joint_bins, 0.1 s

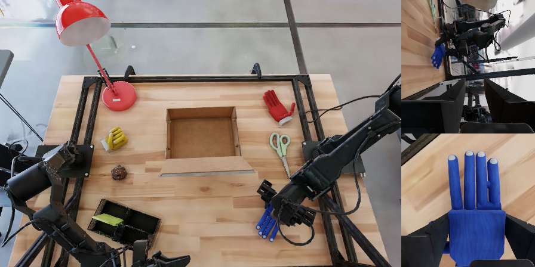R joints 38 82 40 -29 -9 -13, -195 -249 53, -33 17 -93, 60 79 -7, 61. L joints -56 126 78 44 -76 -86, -313 40 196, 36 -93 -2, -12 -7 99, 21. Camera -253 8 834, 40 -2 -92, -2 -100 1

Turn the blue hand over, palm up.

131 128 125 145 142 144 64 128 128 128 128 128 128 69
